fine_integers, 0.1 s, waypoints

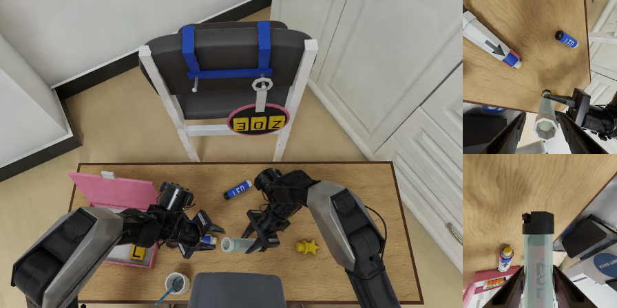R 284 -21 401, -50 57 -65, -86 -42 29, 32. L 289 57 454, -3 -68 -73, 71 -53 47, 46. Camera 160 -1 1276, 41 3 -91, 2 -100 -2
28361,-2076,40093,-21892,15687,12012,3221,28927,5688,45374,22510,9190,-3951,4570

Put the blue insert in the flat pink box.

28354,-1732,41323,-23062,13655,10690,1580,30343,5049,44288,23510,7498,-3205,4590
